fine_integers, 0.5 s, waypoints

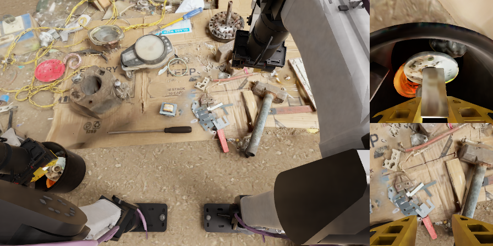R 344 -154 207, 26 -4 -96, -18 -98 -1, 33. L 121 358 94, 4 0 -100, 78 -62 4, 20. Camera 38 -9 573, 39 2 -92, 1 -100 -2
34384,-15381,20681,30850,-2779,4185,3297,12109,35779,9402,28112,13511,606,2047

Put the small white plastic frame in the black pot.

33808,-15603,20405,30894,-2922,3816,3300,11550,35985,9077,28471,13357,1,1465
